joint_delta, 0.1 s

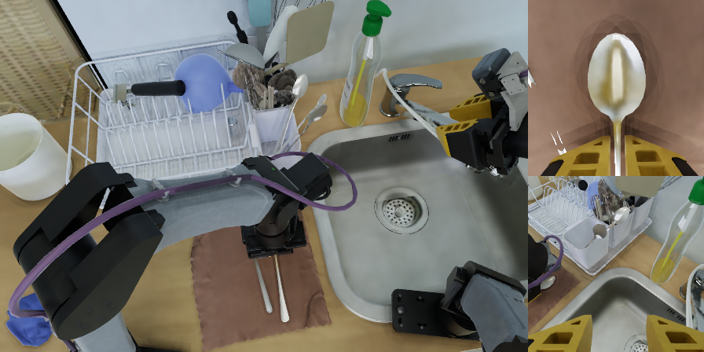R joints -20 53 61 -76 -57 -65, 210 -249 431, 65 57 -51, 66 -75 1, 30. L joints -44 105 63 -47 0 -58, 163 4 172, 1 -1 -100, -1 -100 1, 5. Camera -74 21 882, 48 -2 -88, -14 -99 -5

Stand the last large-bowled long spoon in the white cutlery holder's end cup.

R500500500500500500499 L465386465530451561495
